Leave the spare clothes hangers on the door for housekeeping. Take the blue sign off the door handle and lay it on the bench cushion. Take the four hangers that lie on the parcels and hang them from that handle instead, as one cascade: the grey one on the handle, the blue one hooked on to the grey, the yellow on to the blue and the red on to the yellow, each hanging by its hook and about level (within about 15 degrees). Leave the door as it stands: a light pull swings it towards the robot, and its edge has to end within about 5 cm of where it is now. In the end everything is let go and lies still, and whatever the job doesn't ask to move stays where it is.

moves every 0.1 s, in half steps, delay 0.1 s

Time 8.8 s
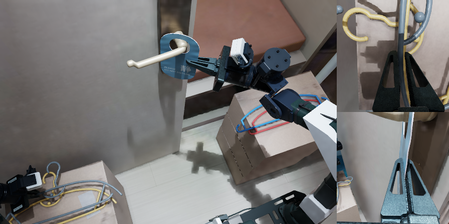C565 R509645349405491531531500595002 L391743284533594512542496409007

R484494465500534500499
R478496463500532500499
R456496459502528501499
R436498455501524498499
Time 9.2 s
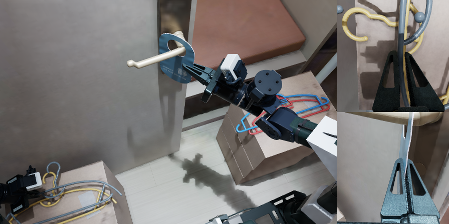C565 R505644345417491555555500583002 L391743284533594511542496409007

R438500460501516498499
R434502465500512500499
R431504468500516500499
R420504464500516500499
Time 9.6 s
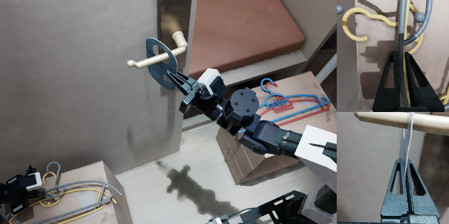C565 R496643340425490565565500576002 L391743284533594511542496409007

R442506473498506499499
R441508476499504497499
R439506485501510498499
R430496476502508501499
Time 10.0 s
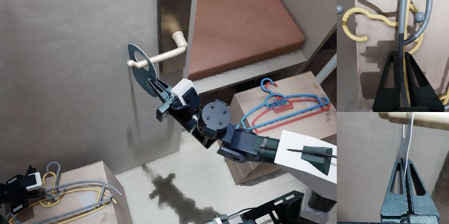C565 R484643336432490572573500569002 L391743284533594511542496409007

R442508483498504499499
R465510475
R485504468500498500499
R495496464
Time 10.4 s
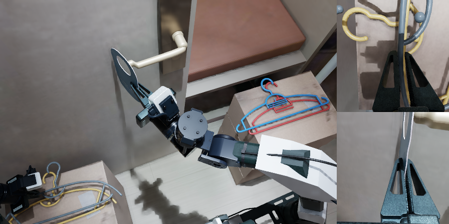C565 R476645332433492574574499567002 L391743284533594511542496409007

R499492470501496503499
R501494477
R501494481
R501494481500498500499
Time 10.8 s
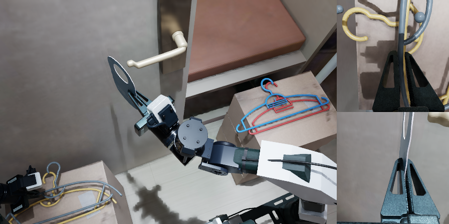C565 R475645328432492573573500568002 L391743284533594511542496409007

R499494480
R502494479
R501496486
R501496492
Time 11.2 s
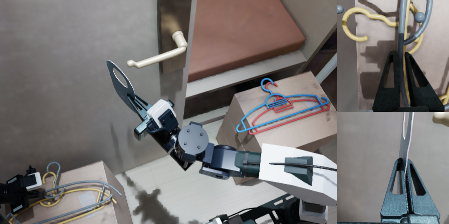C565 R475644325431491572572500569002 L391743284533594511542496409007

R501496496
R501498496
R501498496
R501498496
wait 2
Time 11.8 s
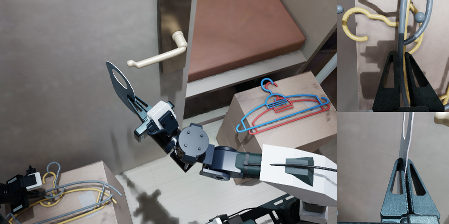C565 R475644324431491572572500569002 L391743284533594511542496409007

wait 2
R505514493496500500499
R510530485492502499499
R519548473487504499499
R523558468485506500499
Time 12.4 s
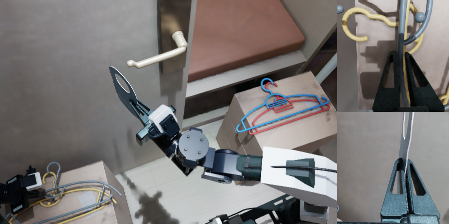C565 R477649322433496574574503567002 L391743284533594511542496409007

R526562467483506500499
R536560480482508502499
R547556491483510504499
R553554497483514506499
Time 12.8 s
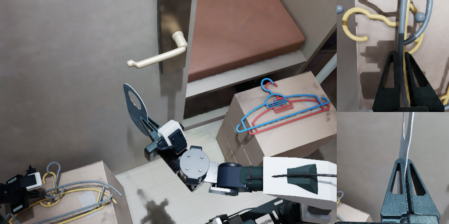C565 R484662318438505578578511562002 L391743284533594511542496409007

R533532498488508504499
R536528508490508503499
R548532519486514507499
R561542524484518507499
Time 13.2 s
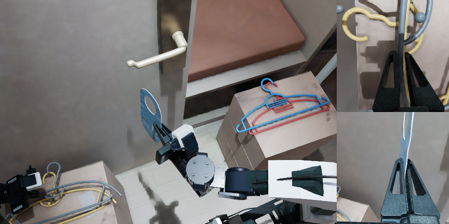C565 R492669319444510582582520554002 L391743284533594511542496409007

R540526518491512505499
R540524524491510505499 L507492505502500501494
R549530534488514508499 L516484509506502502494
R561536541486518507499 L521478513507504503494
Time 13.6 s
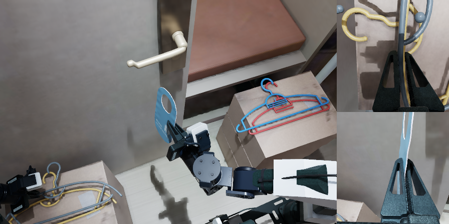C565 R500675323449514585585526546002 L392743284533594512542497409007

R540522529491512505499 L516482513506502502494
R539518533493512506499 L525472519511502504494
R547524540490516509499 L539460526516504504494
R557532551487520510499 L552446531519506506494
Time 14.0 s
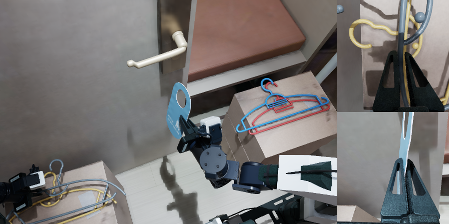C565 R510681330458518589588534535002 L397738287532593517540503408007

R538520534491512507499 L535460525515504506494
R535520536491510507499 L535462520515504506494
R541524544489514511499 L544456526517504505494
R553530557487518510499 L554446532519506506494
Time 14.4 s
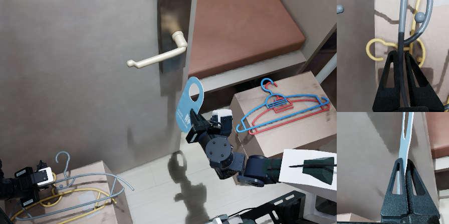C565 R516684336463521591588540526002 L403731291529592524538512408007

R534522539491512505499 L537458526515504506494
R533520541491512505499 L536460523515504506494
R536526551489514511499 L544458526517502505494
R546532563487518512499 L557448531523504507494
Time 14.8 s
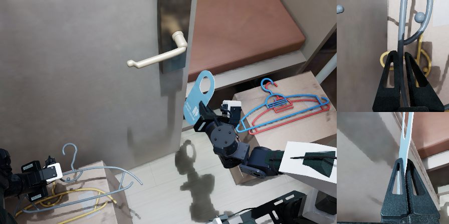C565 R523688344470525592587547516002 L410724295527591532536522409007

R531526542491512507499 L539458522517504505494
R527526545491512507499 L538458519516504504494
R528530554487512510499 L544456524517502505494
R537534569487516512499 L557448529523506507494
